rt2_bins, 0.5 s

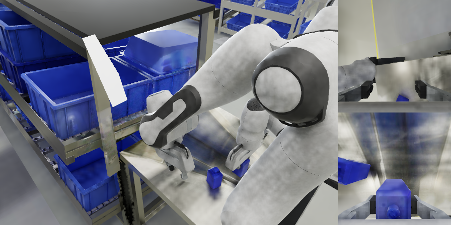R 175 42 91, 0 0 -100, -1 -100 0, 46. L 279 300 155, -42 7 -90, 89 -16 -43, 72. Camera -106 695 843, 58 -54 -61, -68 -73 0

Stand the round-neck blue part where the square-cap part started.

0 151 112 128 127 129 108 254 125 118 126 139 126 147 19
